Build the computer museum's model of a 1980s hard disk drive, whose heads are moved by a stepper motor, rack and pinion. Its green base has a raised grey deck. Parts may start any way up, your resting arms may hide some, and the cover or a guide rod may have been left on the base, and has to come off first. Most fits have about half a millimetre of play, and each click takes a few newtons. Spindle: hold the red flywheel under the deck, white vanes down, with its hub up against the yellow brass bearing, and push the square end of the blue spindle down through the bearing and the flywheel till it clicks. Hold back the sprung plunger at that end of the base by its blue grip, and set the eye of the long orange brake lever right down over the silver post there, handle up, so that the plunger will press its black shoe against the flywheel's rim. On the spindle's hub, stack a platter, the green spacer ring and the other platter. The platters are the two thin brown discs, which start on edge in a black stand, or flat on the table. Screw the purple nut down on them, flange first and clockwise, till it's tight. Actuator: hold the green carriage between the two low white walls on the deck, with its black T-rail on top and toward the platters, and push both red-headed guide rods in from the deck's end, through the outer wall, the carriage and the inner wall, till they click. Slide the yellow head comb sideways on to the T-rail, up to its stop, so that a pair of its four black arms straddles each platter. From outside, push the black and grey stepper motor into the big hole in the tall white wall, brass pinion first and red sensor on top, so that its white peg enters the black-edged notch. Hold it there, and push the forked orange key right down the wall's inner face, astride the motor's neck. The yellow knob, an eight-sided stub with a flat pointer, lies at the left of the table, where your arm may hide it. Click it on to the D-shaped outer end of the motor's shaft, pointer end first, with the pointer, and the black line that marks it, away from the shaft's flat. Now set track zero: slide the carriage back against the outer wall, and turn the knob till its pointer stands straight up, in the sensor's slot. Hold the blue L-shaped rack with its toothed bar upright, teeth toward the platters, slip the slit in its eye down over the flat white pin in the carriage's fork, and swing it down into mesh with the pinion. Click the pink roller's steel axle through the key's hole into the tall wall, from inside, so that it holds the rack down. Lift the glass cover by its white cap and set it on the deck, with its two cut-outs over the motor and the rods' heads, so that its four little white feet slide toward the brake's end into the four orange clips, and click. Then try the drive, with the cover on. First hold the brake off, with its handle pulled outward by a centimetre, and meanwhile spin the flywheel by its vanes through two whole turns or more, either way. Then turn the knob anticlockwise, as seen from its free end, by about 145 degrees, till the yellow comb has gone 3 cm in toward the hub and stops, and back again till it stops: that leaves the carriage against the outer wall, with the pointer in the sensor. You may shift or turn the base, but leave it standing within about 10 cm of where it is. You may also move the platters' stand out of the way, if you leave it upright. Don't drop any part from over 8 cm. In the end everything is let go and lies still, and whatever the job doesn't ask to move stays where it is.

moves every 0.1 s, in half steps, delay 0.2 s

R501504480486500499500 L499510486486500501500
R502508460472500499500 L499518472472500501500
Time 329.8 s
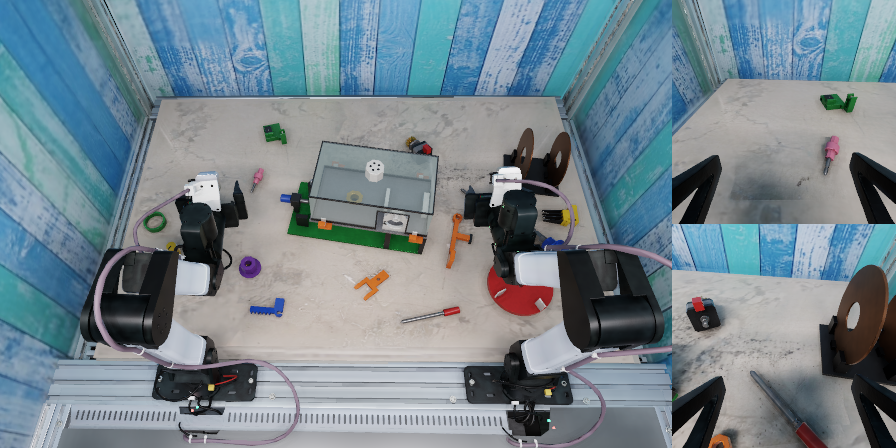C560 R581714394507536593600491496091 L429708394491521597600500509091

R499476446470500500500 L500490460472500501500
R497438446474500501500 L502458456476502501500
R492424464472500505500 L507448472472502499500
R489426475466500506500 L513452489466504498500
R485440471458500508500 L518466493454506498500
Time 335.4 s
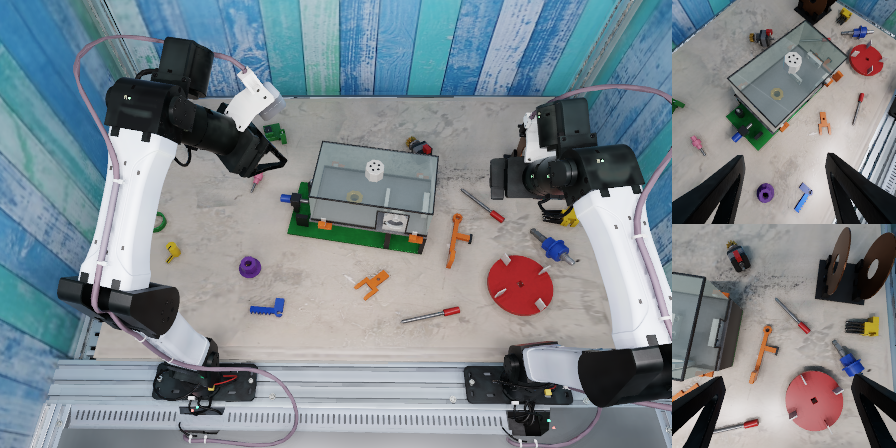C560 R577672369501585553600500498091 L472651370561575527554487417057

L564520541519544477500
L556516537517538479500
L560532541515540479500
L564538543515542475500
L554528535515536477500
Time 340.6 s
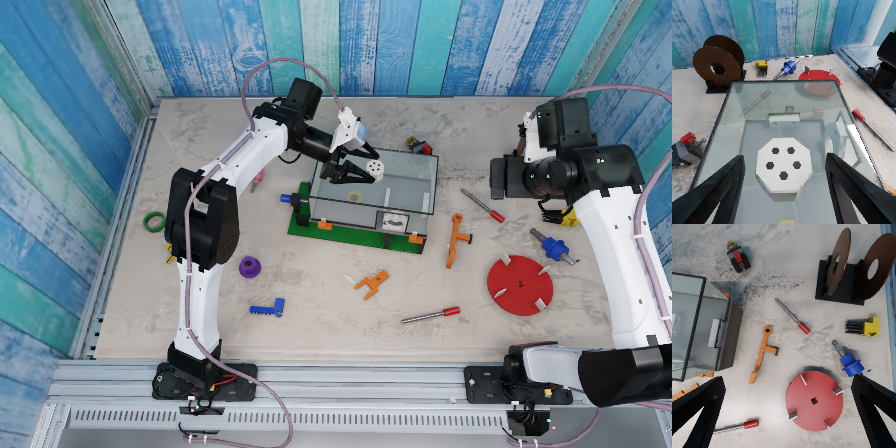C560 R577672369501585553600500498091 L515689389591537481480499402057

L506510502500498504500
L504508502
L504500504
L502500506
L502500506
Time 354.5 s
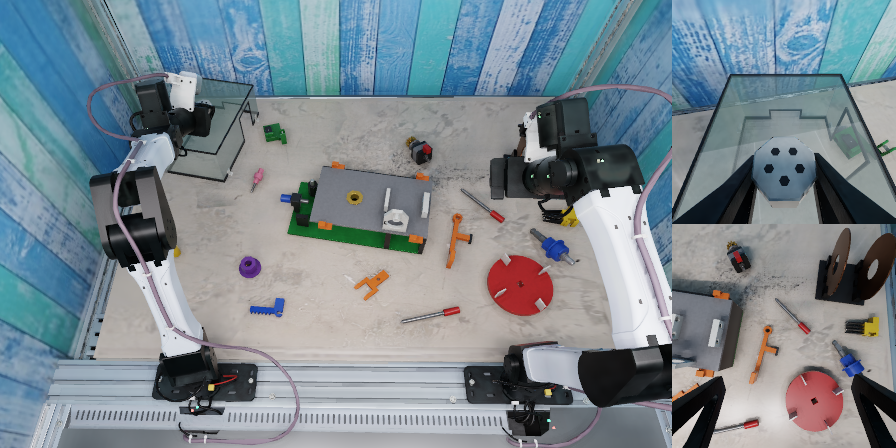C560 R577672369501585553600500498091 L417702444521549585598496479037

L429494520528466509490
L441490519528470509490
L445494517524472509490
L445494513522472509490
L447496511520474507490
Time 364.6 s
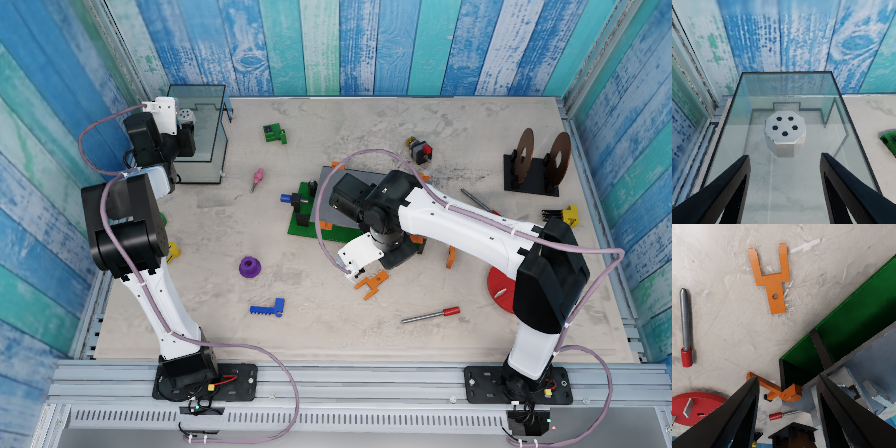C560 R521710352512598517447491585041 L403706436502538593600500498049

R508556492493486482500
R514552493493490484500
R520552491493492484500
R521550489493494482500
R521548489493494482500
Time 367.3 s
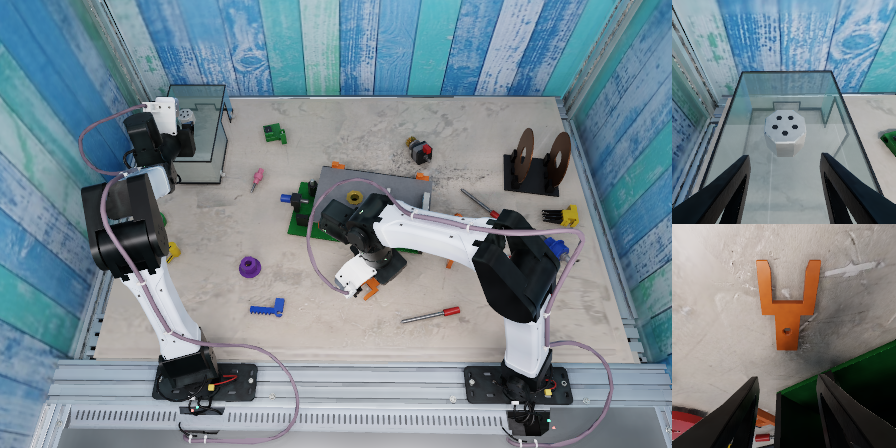C560 R520727351520597515438501578041 L403706437502538593600500498049

R479536517509502510500
R479528519509502510500
R483522517508502508500
R487520513506502506500
R491520512504502506500
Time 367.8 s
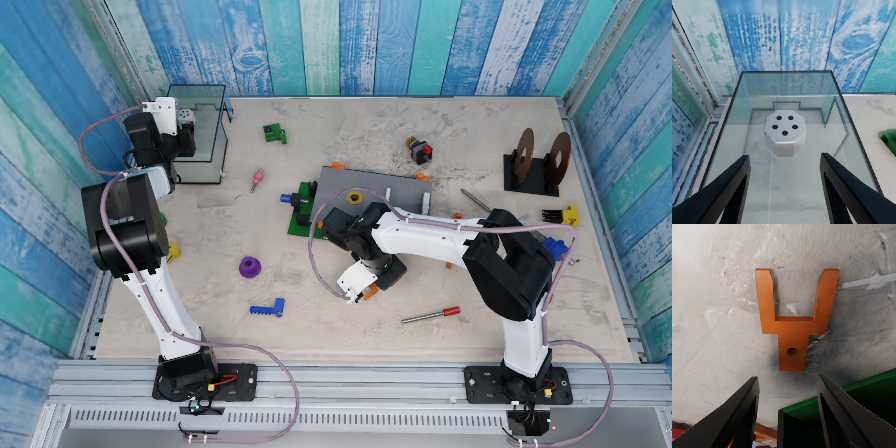C560 R521733351521597515438501578041 L403706437502538593600500498049

R493516512504502506500
R495516510504502504500
R496514506
R496512506502502504500
R494508508
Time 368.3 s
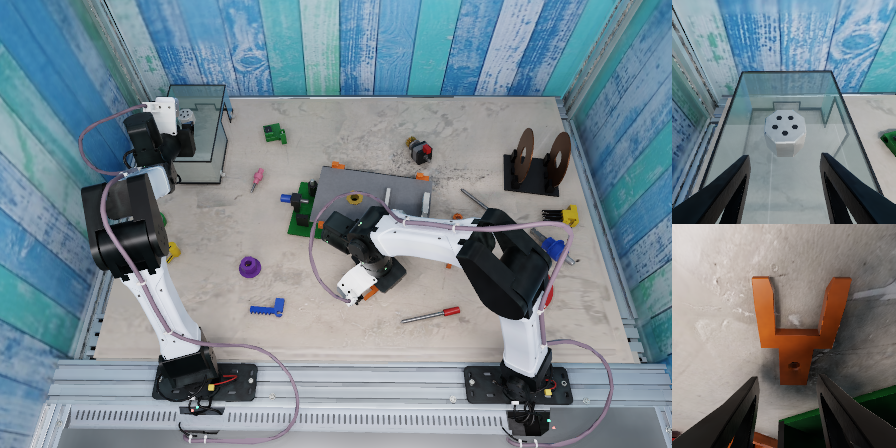C560 R521736350521597514438502578041 L403706436502538593600500498049

R489504511504502504500
R490502509504502506500
R489502511504502506500
R489502511504502506500
R487502511504502506500
R488502509504502506500
R490502509504502506500
R490502509504502506500
R490502509504502506500
R490502509504502504500
R492502508
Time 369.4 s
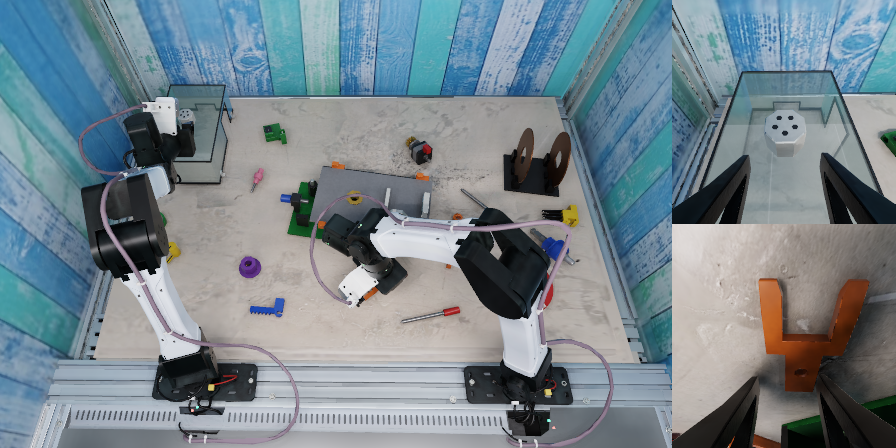C560 R522737350522597514438503578041 L403706436502538593600500498049

R492502508
R492502508
R492502508
R496488502500502502505
R500474496498502498505
R496462498500502500500
R490450497502502502500
R490462499502500504500
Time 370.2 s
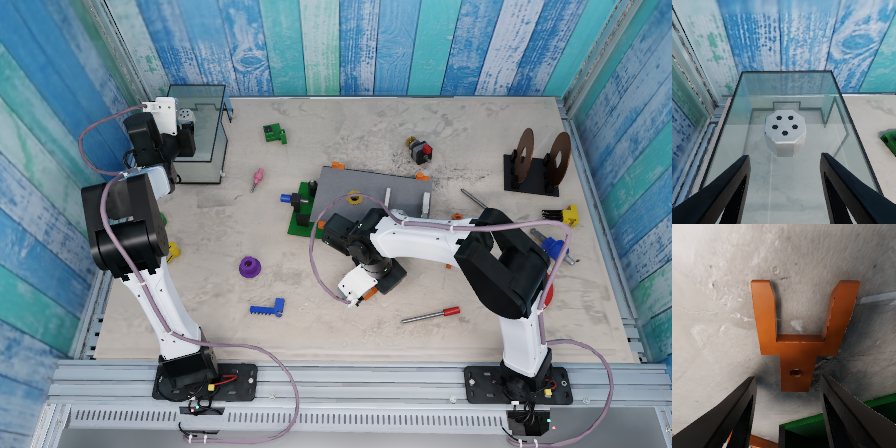C560 R521737351521597515438502578045 L403706436502538593600500498049

R492476502504500504500
R498488502
R498494502
R500500502
R504506498
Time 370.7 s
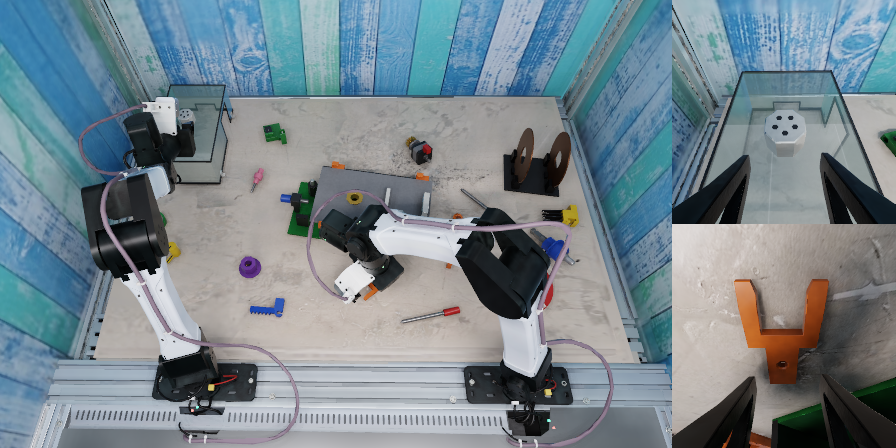C560 R519735352519597516438499578045 L403706436502538593600500498049

R506506496
R510508493498500498500
R514508491496500496500
R517508489494500494500
R514504491494500494500
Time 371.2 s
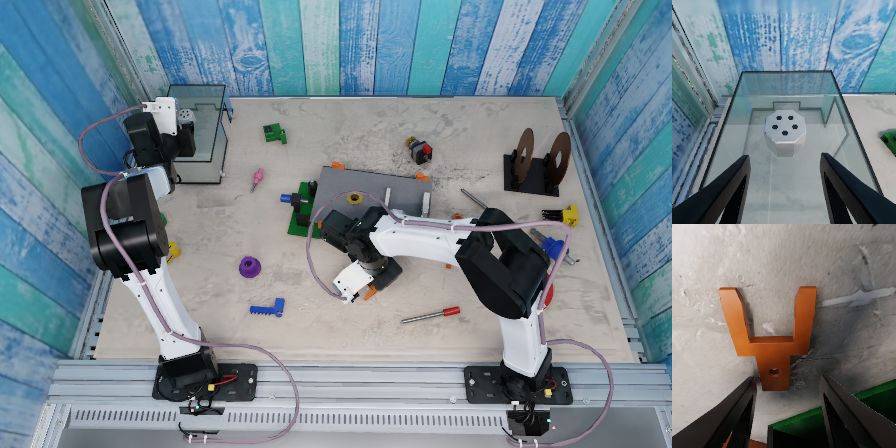C560 R519737352517597518438497578045 L403706436502538593600500498049

R512502491496500496500
R512502491496500496500
R512502491496500496500
R512502491496500496500
R512502491496500496500
R512502491496500496500
R512502491496500496500
R512502491496500496500
R512502491496500496500
R512502491496500496500
R512502491496500496500
R512502491496500496500
R517490487494502494505
R521476481493502490505
R517464481492502492500
R509452484494500494500
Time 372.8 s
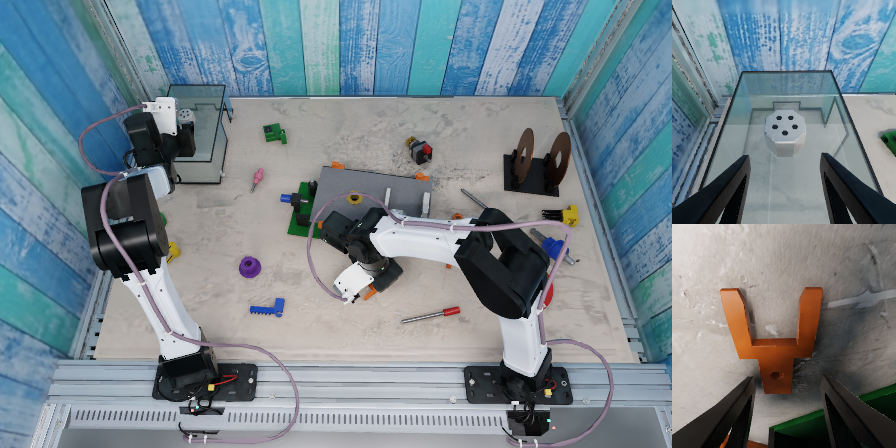C560 R519737352518597517438497578048 L403706436502538593600500498049

R496460496500500502500
R492474502502500504500
R498488500
R498494500
R498500500
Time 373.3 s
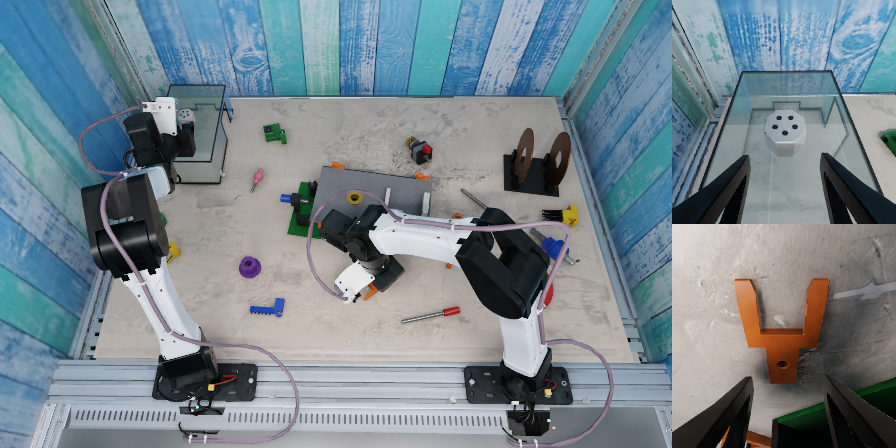C560 R520735352520597516438500578050 L403706436502538593600500498049

R502506498
R504508494
R512510491
R515510489496500496500
R517508489494500494500
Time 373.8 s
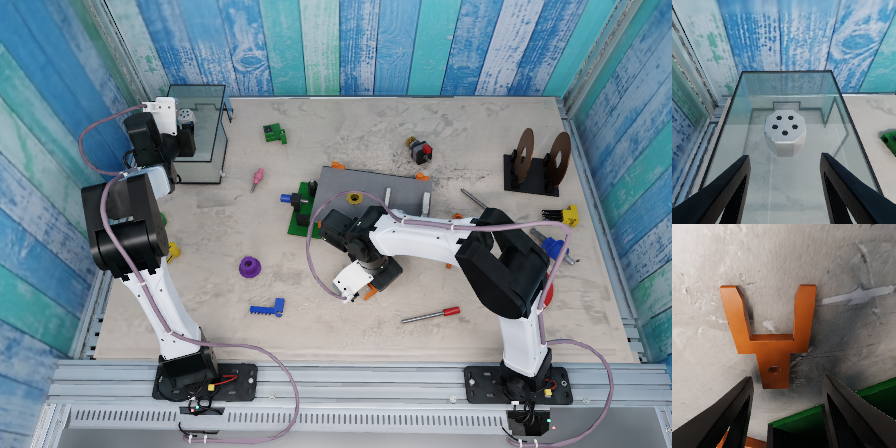C560 R519736352518597518438497578050 L403706436502538593600500498049

R512502491496500496500
R512502491
R512502491
R512502493
R512502493
R512502491
R512502491
R512502493
R512502493
R512502491
R512502491
R512502493
R512502491
R517490487494502494506
R519476481492502492506
R515464481492502492500
R509452484494500496500
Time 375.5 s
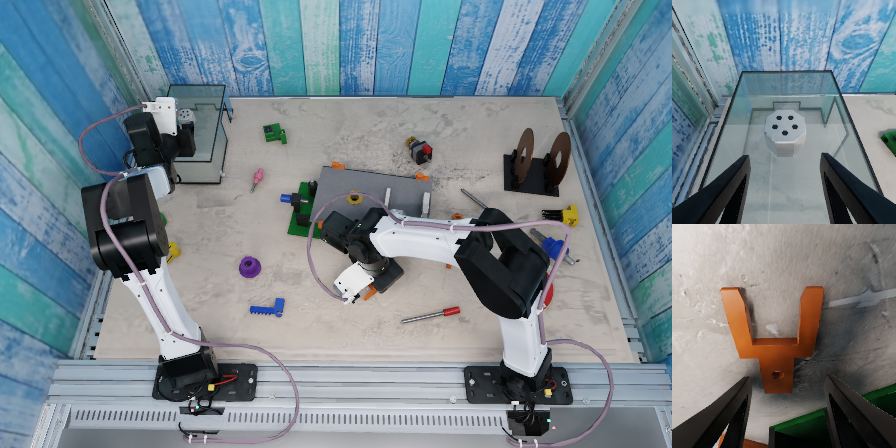C560 R519737352518597517438498578053 L403706436502538593600500498049

R496460494500500502500
R492474502502500504500
R496486500
R496492500
R496498500
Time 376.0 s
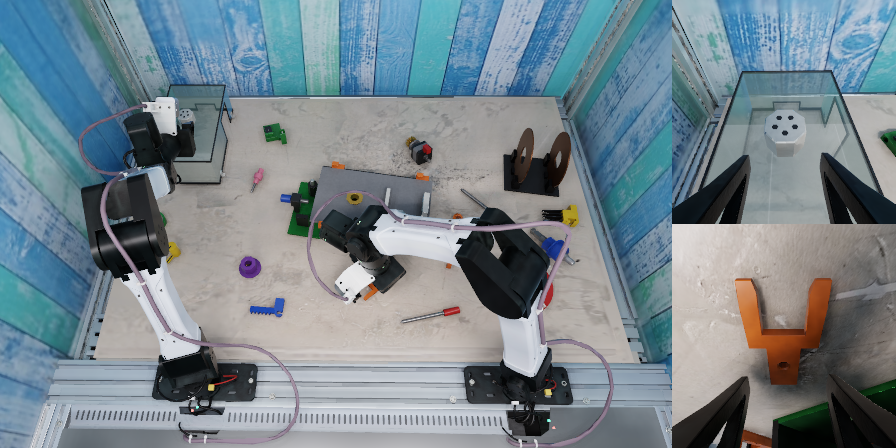C560 R520736352520597516438500578055 L403706436502538593600500498049

R500504498
R502506496
R510508491
R515508489496500496500
R517508487494500494500
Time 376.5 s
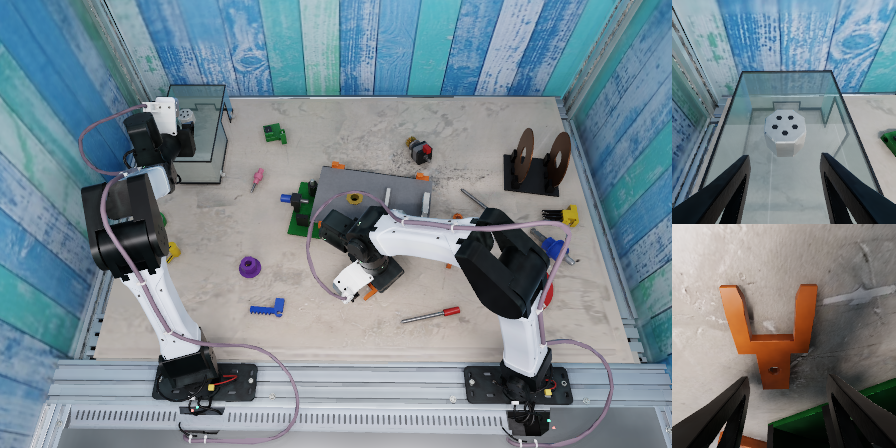C560 R519736353518597518438497578055 L403706436502538593600500498049

R512502491496500496500
R512504491496500496500
R512502491496500496500
R512502491496500496500
R512504491496500496500
R512504491496500496500
R512502491496500496500
R512502491496500496500
R512502491496500496500
R512504491496500496500
R512504491496500496500
R512504491496500496500
R512502491496500496500
R512502491496500496479
R512500491494500496479
R508498494496500498488
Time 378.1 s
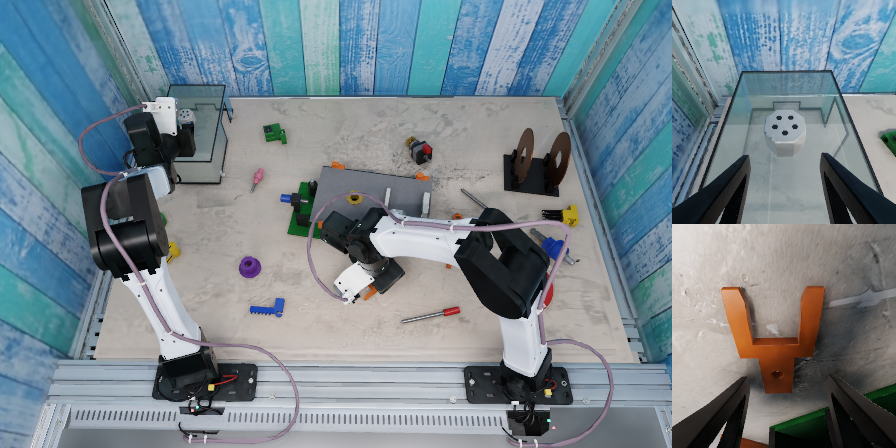C560 R519737352519597517438498578051 L403706436502538593600500498049

hold
R500496500500500500483
R500496500500500500483
R500496500500500502491
R498496502
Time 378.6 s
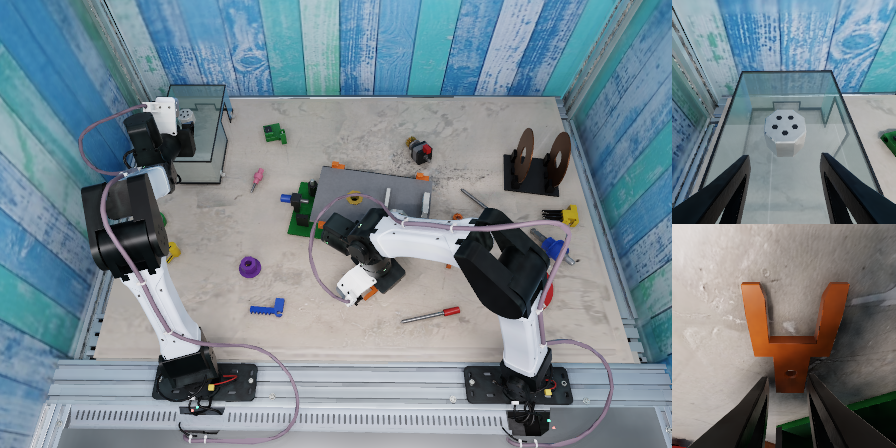C560 R521737351520597516438500578024 L403706436502538593600500498049

R498496500
R498496500
R498496502500500502480
R500496502500500500480
R498496502500500500482
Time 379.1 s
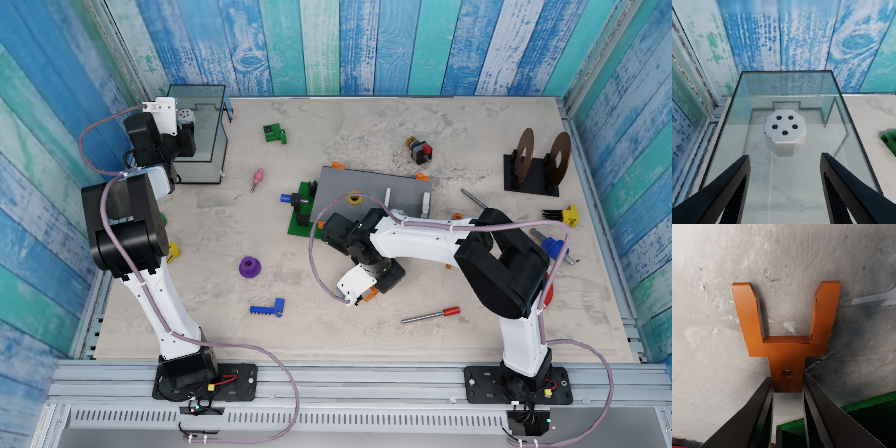C560 R521737351521597516438501578020 L403706436502538593600500498049

R498496500500500500482
R496496500500500500482
R496480500
R498464500
R498464500
R496468500
R496474500
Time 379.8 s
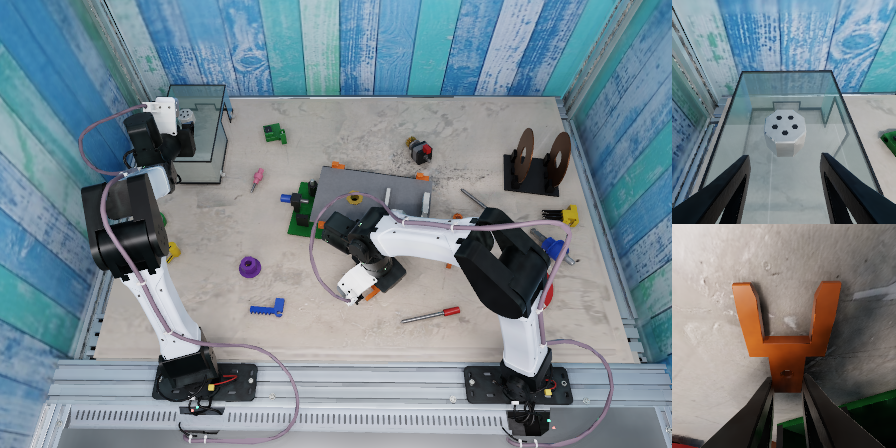C560 R521737351521597515438501579019 L403706436502538593600500498049

R496474500
R496476502
R494476502
R494478502
R496482500
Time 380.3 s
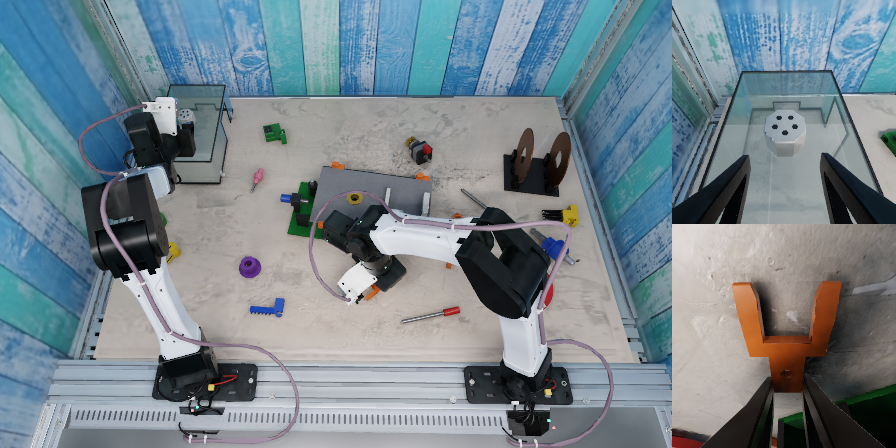C560 R521736351522596515438502579019 L403706436502538593600500498049

R498488500
R500496500
hold
hold
hold
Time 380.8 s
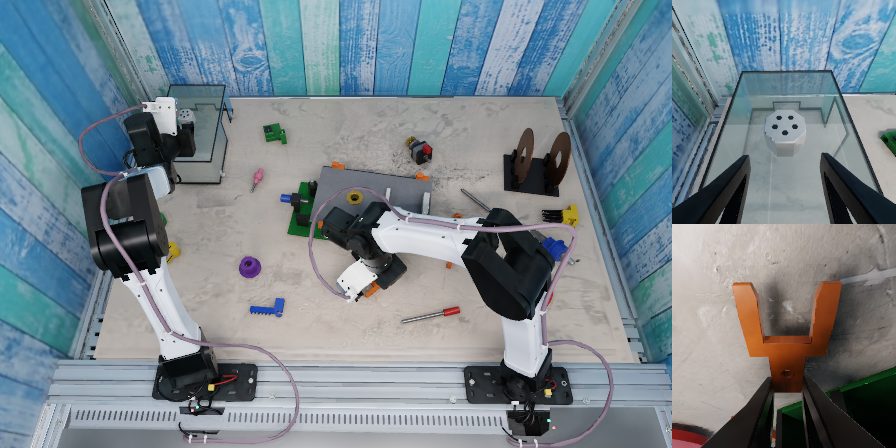C560 R521733351521597515438501579019 L403706436502538593600500498049

R528498503502496504490
R558494505504492504490
R562496505504492504490
R560506505504494504490
R546520504502494502490
R546528500
R540524502
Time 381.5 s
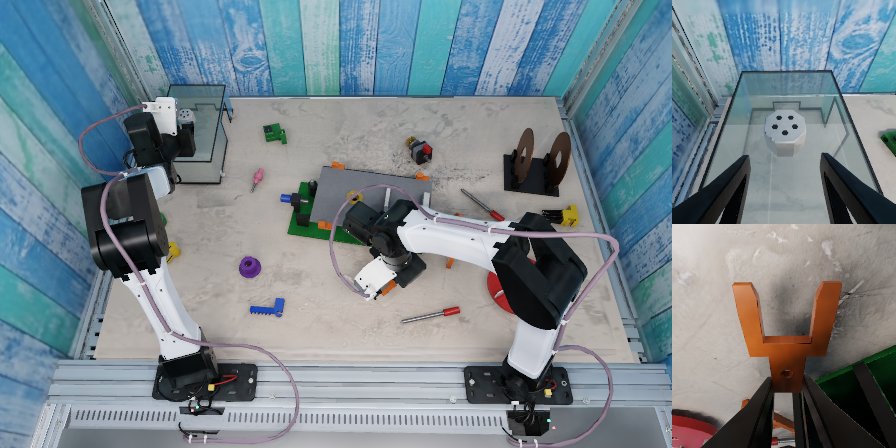C560 R531730351519597517437499578019 L403706436502538593600500498049

R532520504504498502490
R526518503
R518518503
R514522503502500500490
R510526501500502500490
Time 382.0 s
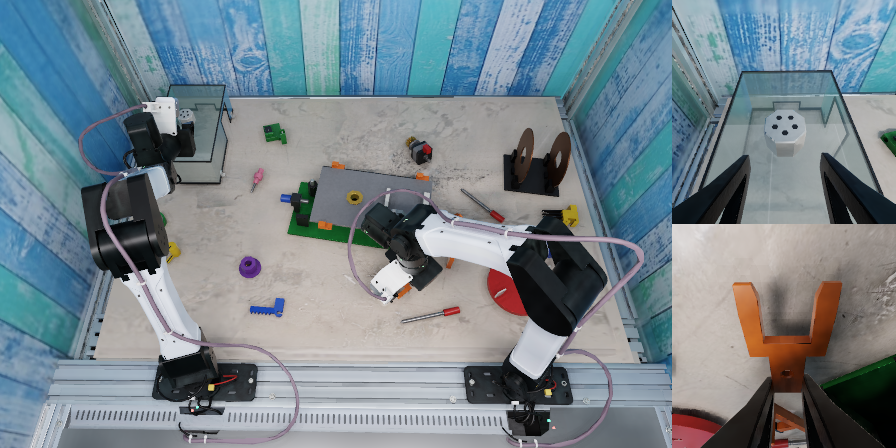C560 R538732350519597516437499578020 L403706436502538593600500498049

R510526499
R510528497
R512532495498502498490
R510530497
R508526496
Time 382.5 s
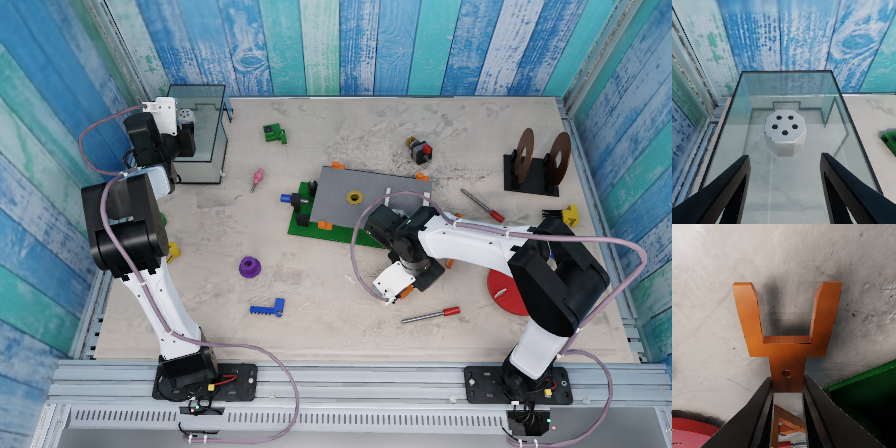C560 R539733350519597516438499578020 L403706436502538593600500498049

R508526498
R508524498
R508524496
R508524496
R508520498
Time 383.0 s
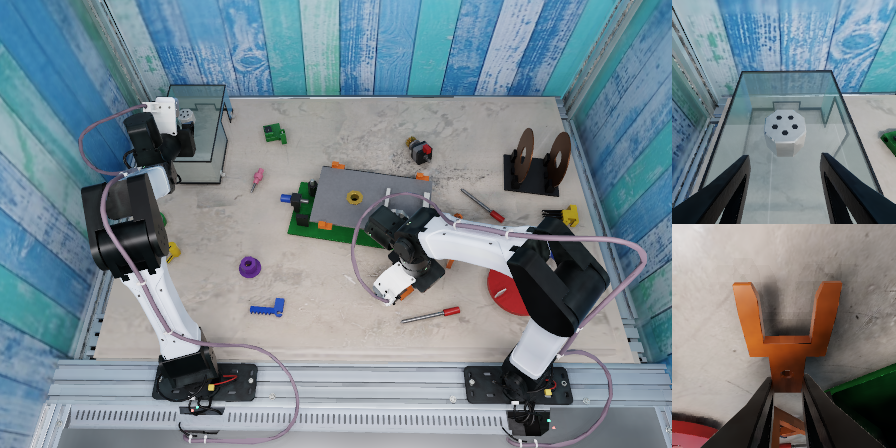C560 R539734350519597516438499578020 L403706436502538593600500498049

R504514500
R502512500
R502510498
R502508496
R502504498
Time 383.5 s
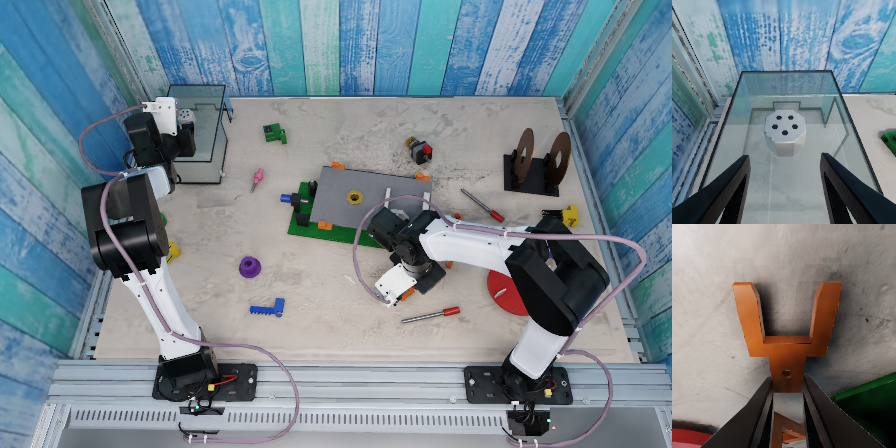C560 R540736350519597516438498579020 L403706436502538593600500498049

hold
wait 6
R500500498498500498518
R500500498498500498518
R500498500500500500515
R500496500
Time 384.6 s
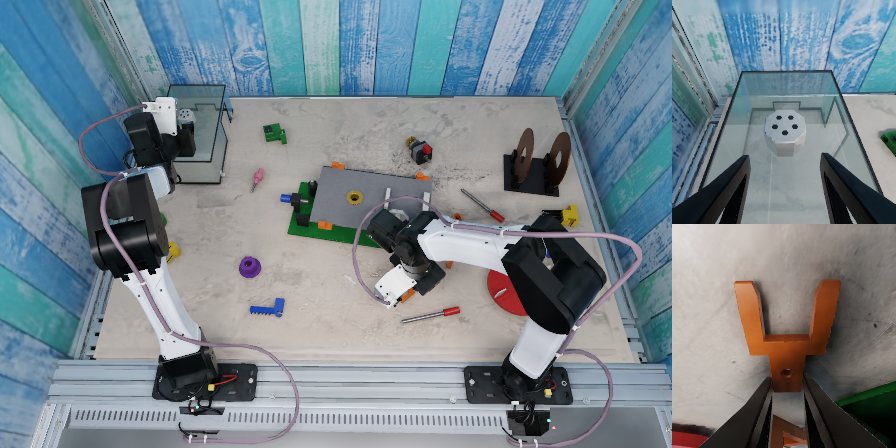C560 R540737350520597516438500579028 L403706436502538593600500498049

R500494500
R500496500
R502490496498500498500
R506484492
R509472486496500494500
R509458484496502494500
R515432489500504492500
R520408493506504492500
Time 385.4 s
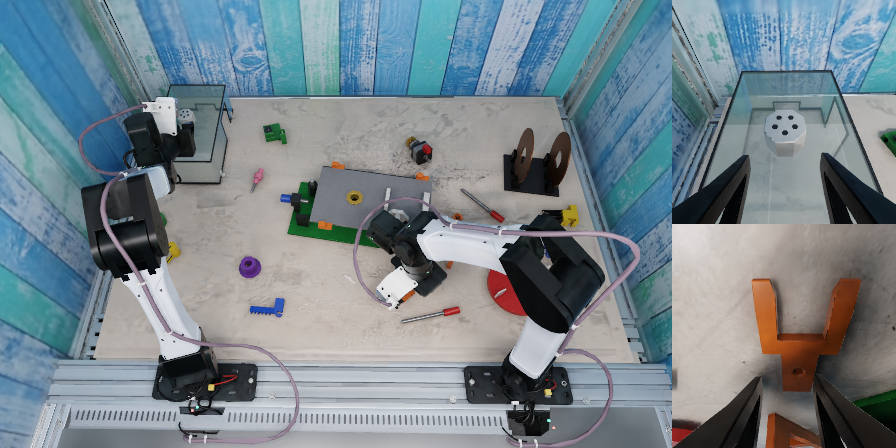C560 R542737348522597513438504579036 L403706436502538593600500498049

R542406492512508491487
R567416487515510487487
R585430484515512483493
R575452484511510483500
R583462478509510480500
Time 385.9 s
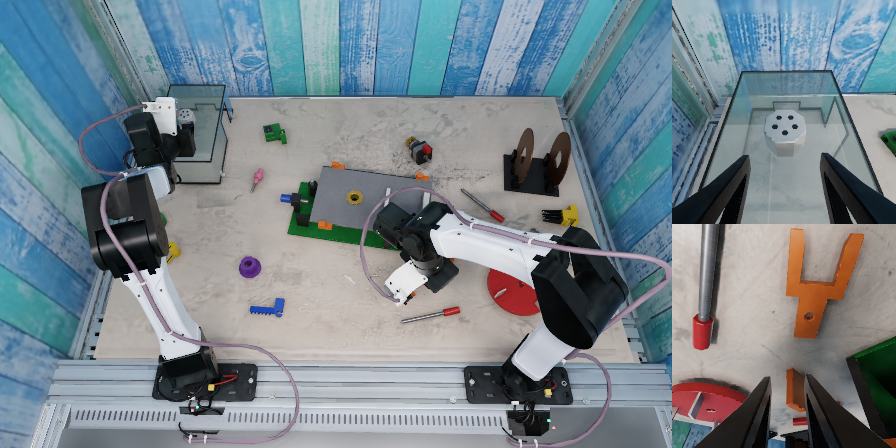C560 R547725347526595516441503581024 L403706436502538593600500498049

R587466474511512481500
R600462469513514481500
R579464478511510483500
R575472480513510485500
R571480480513510485500
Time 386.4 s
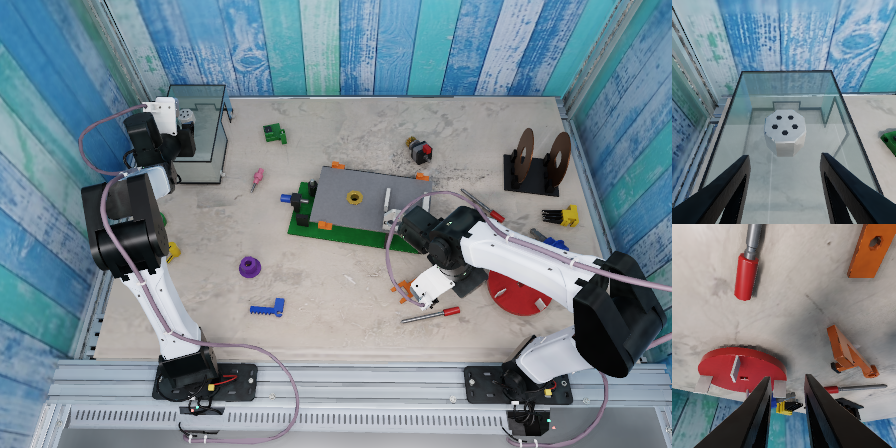C560 R561719342535592519447502585024 L403706436502538593600500498049

R575484476513510487500
R563480483515508489500
R549494488510506491500
R538504492504504492500
R530512494502504494500
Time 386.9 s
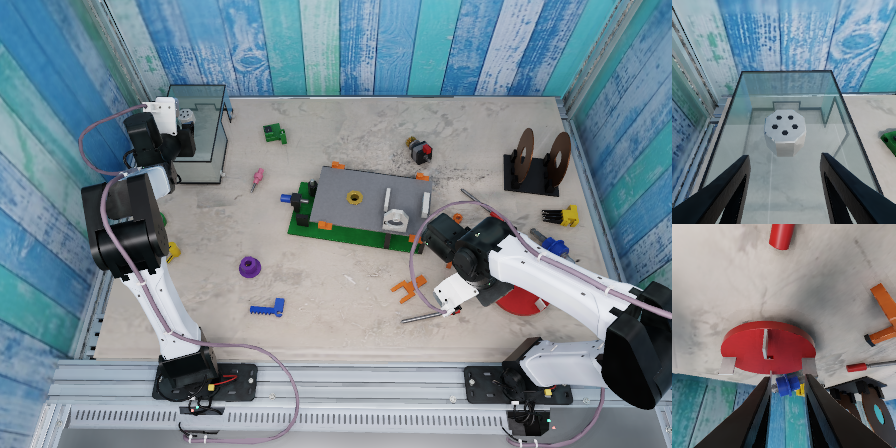C560 R572716339540589522452499588024 L403706436502538593600500498049

R522510499504502496500
R516508503506500498500
R512506507508498500500
R512506507508498500500
R510506509508498500500
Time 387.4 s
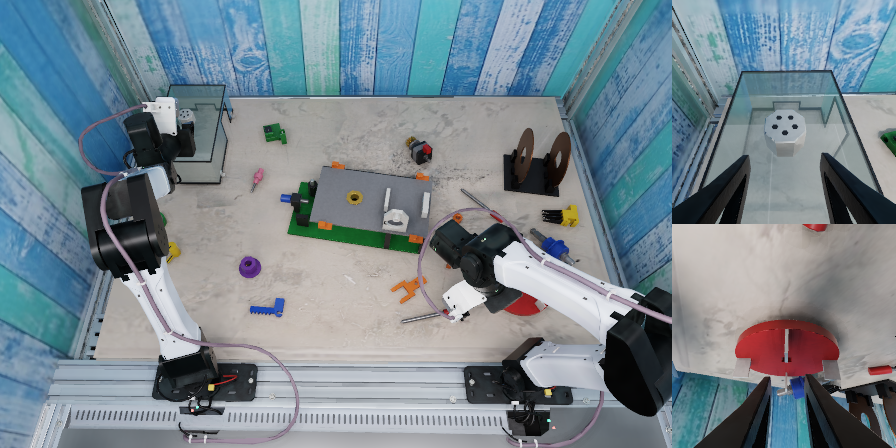C560 R576720336544588519456503590024 L403706436502538593600500498049

R508502508508498500500
R503498510508498500500
R503496510508498500500
R503494510508498500500
R503494510508498498500
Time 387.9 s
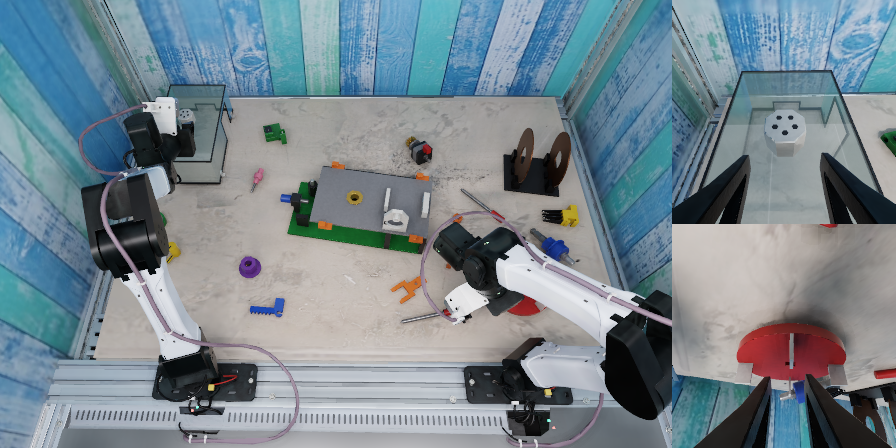C560 R578721335544588518456503590024 L403706436502538593600500498049

R504494508508498498500
R504494508506498498500
R502496506
R500498504
hold
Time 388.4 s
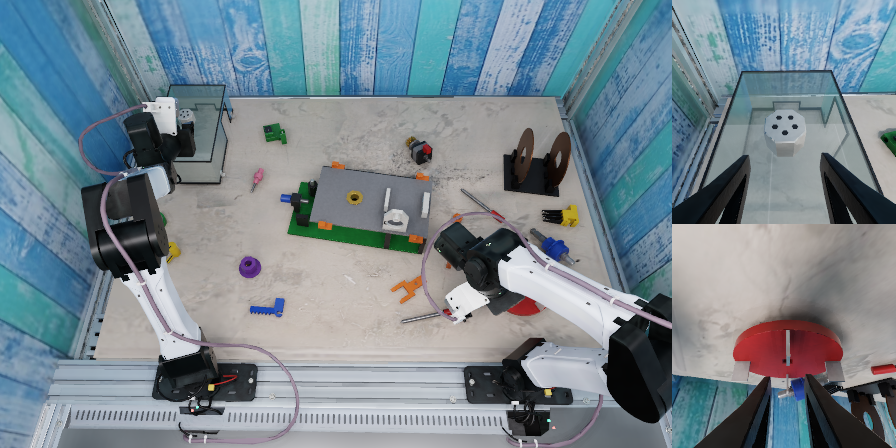C560 R578721336544588521456500590024 L403706436502538593600500498049

hold
hold
hold
R499518510502498502500
R501530518506498502500
R501538524506498502500
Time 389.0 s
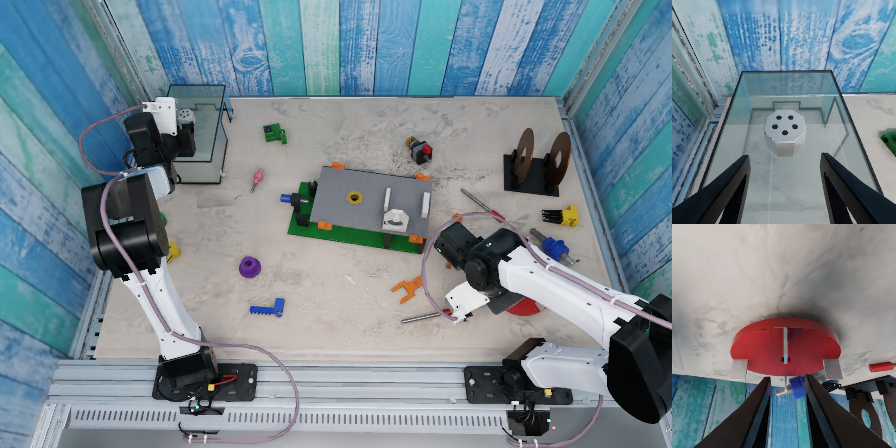C560 R578721337544587522455500589024 L403706436502538593600500498049

R497528522506498502500
R499524518
R504524508500500500500
R508526502
R506524500496500498500
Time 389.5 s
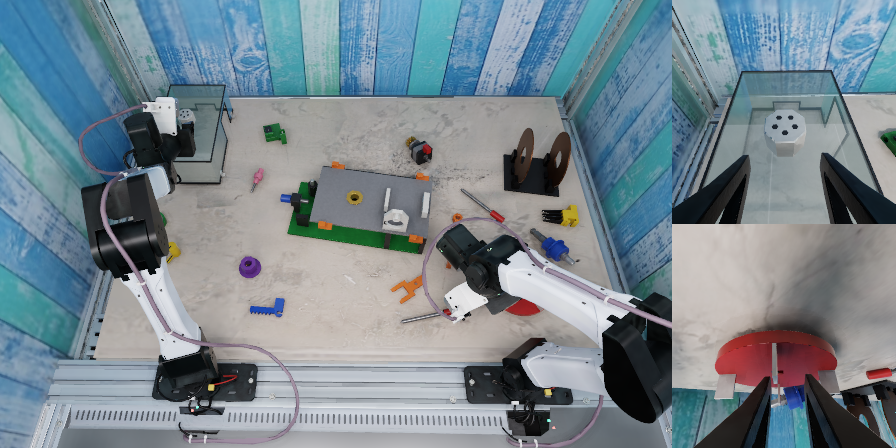C560 R579726339542587525455496589024 L403706436502538593600500498049

R504520502
R506518498494502496500
R508516494494502496500
R510516491492502496500
R510514491494502496500
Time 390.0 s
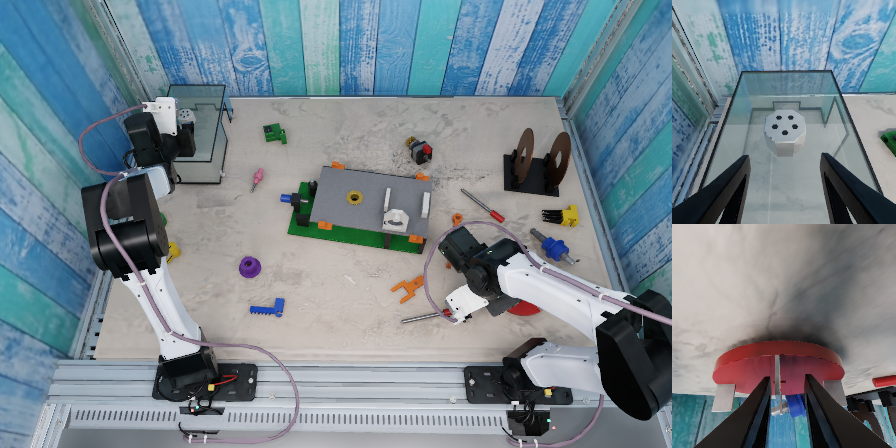C560 R580729339543587525455497589024 L403706436502538593600500498049

R506510494494502498500
R504508498
R502506498
R502506498
R500506498
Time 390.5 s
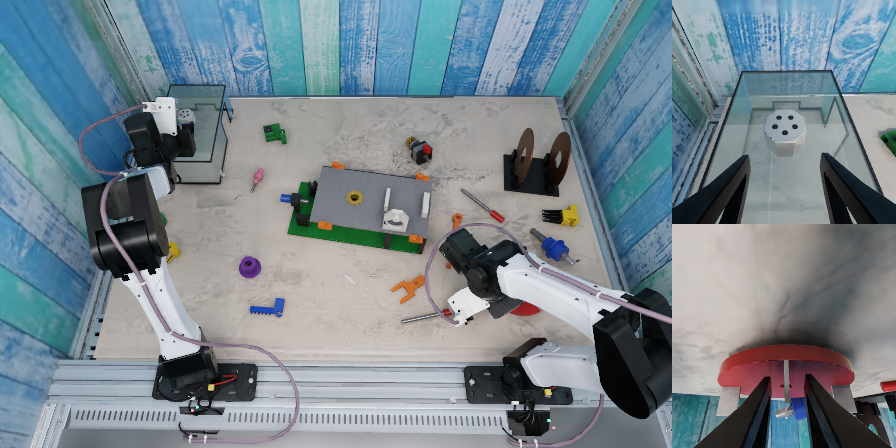C560 R581730338544587523455499590024 L403706436502538593600500498049

R500504498
hold
hold
hold
R498500502500500500477
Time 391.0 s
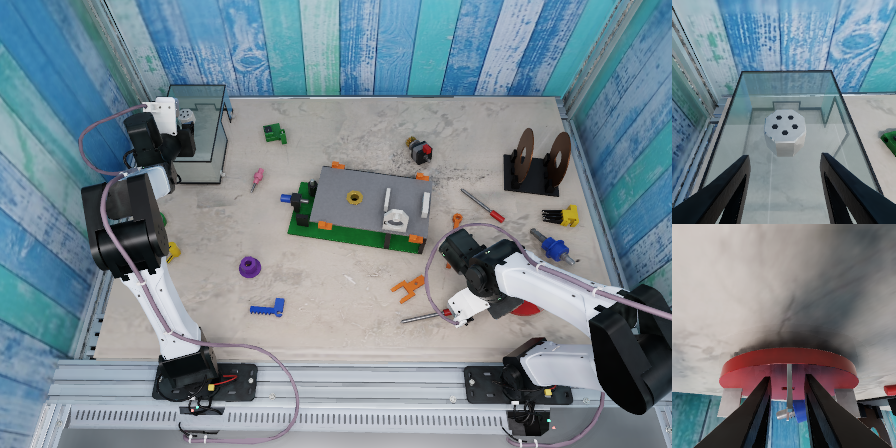C560 R581731338545587521456501590024 L403706436502538593600500498049

R498500502500500500477
R498500502500500500492
hold
hold
hold
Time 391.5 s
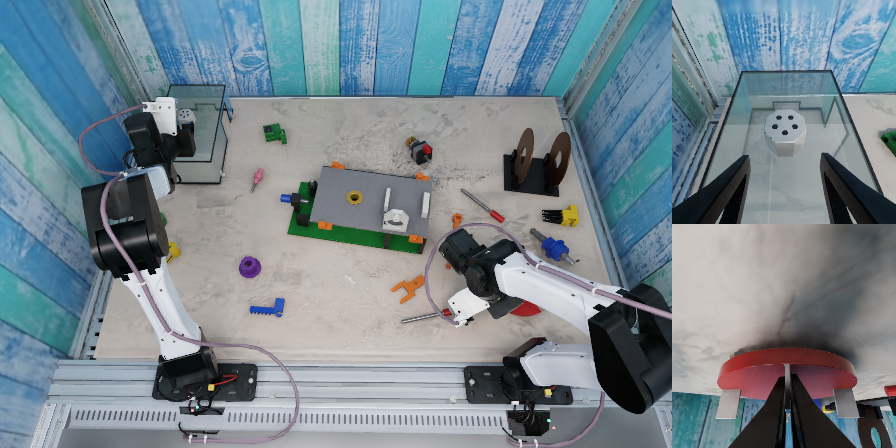C560 R581731338545587521456501590003 L403706436502538593600500498049

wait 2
R505484488494500498498
R513470477488500493498
R505438488494500498498
R496412506504500502498
R493424510508500504498
R500452500
R509480484
R509486484
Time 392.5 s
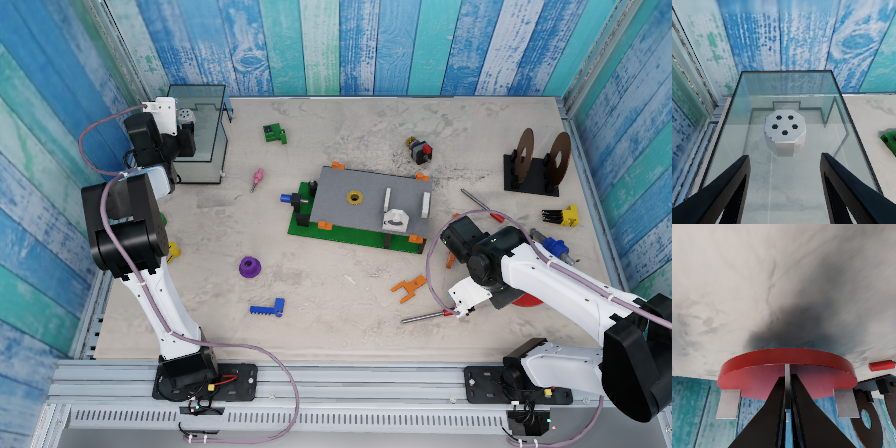C560 R580721340544587523456499590003 L403706436502538593600500498049

R505486490
R504486492
R502486496
R500488500
R498492502
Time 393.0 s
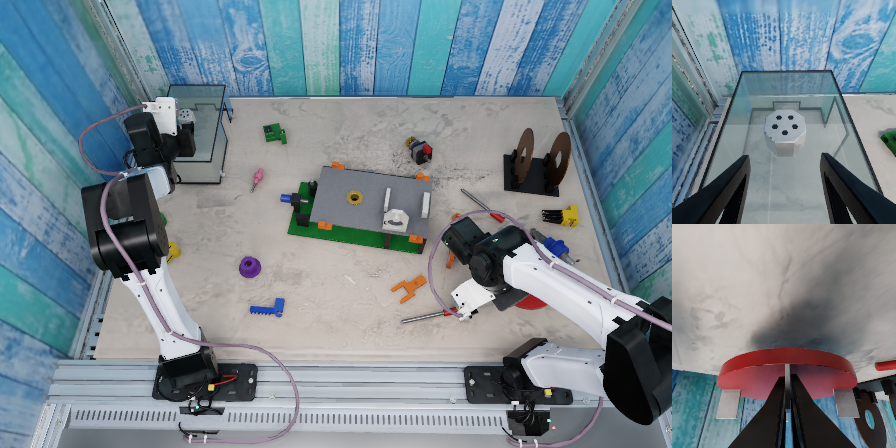C560 R581720338545587521456502590003 L403706436502538593600500498049

hold
hold
hold
R493480514512500501498 L526504491488508497500
R489462527520498499498 L553508485474518495500
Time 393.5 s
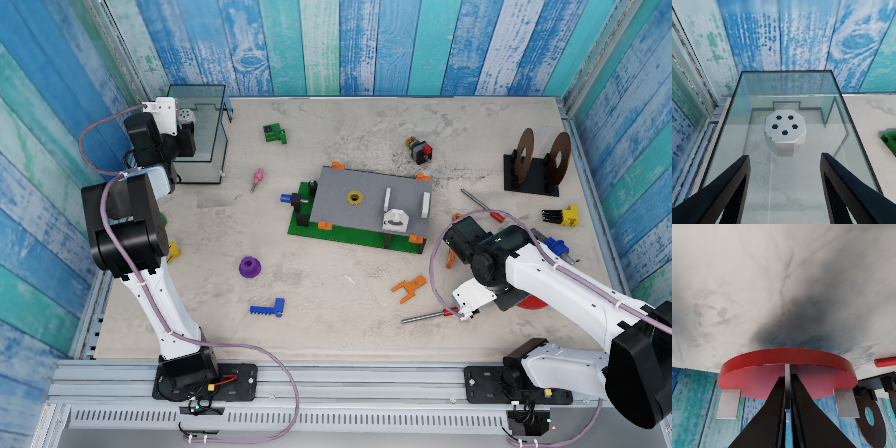C560 R581719338545587521456501590003 L403706436502538593600500498049

R474432543536494502498 L587482476468528494500
R465410554548492500498 L617440474472538495500
R451404562550490503498 L634402467478544495500
R440406567550492507498 L634382459484544495500
R439422565544494506498 L617394454486540495500
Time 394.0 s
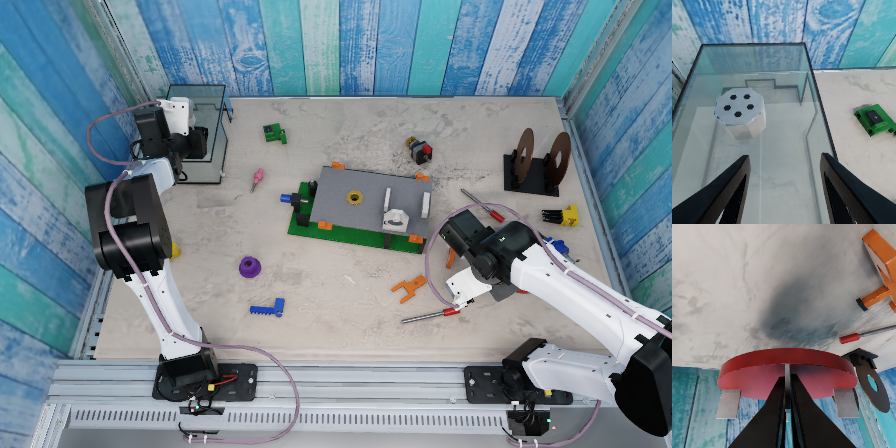C560 R575709344540584537452485586003 L414708434512552585599495488049

R441434563540498506498 L603422449484536495500
R439444565538500506498 L595442447482534495500
R453462554530502504498 L568458455486526497500
R447458553534502508498 L568448453490526497481
R441452555535502512498 L571436448492528496481
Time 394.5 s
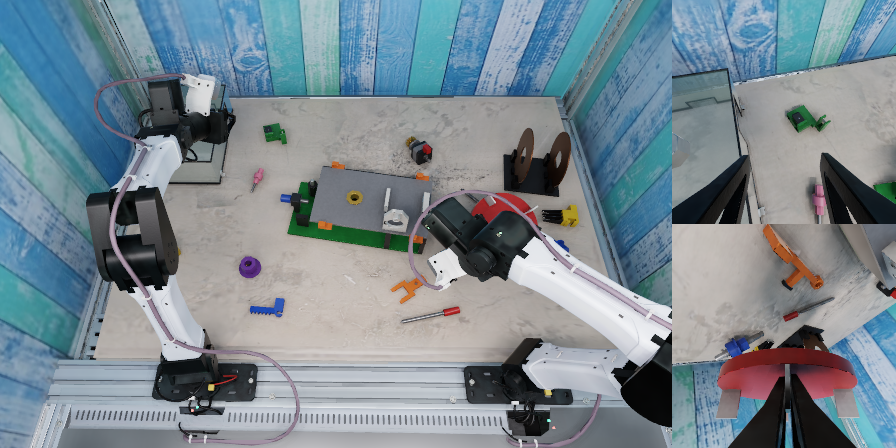C560 R564695352533576556447466578003 L433694430531558575595491469049

R427442560539500514498 L581420444494530496489
R439452555535502514498 L566424453498526496500
R439450551535502514498 L565426447496526496500
R435446549537504516498 L565430439494526496500
R419436554541502520498 L574428432492528496500
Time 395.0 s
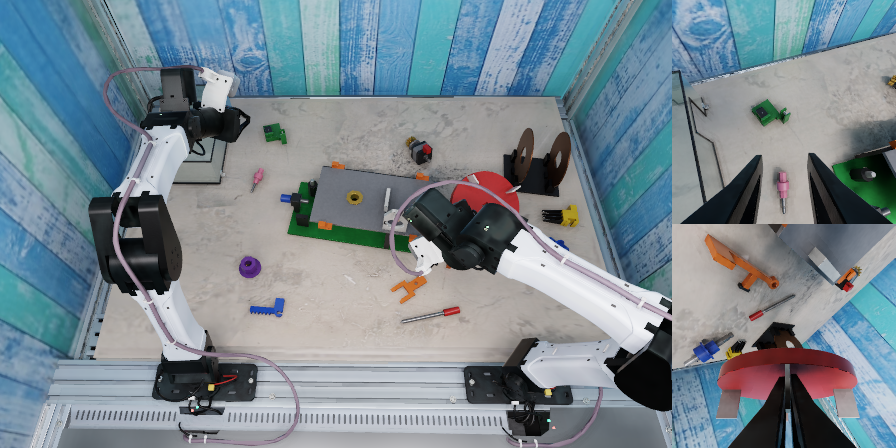C560 R555688358528570566447454571003 L445688424541562567590487458031

R433446549537504518498 L563432439496524496500
R434446545537506520498 L559430435496524494500
R430440540539506522498 L556432429494526494500
R416430542541504526498 L564428419492528494500
R430440536537504524498 L556434429494524494500
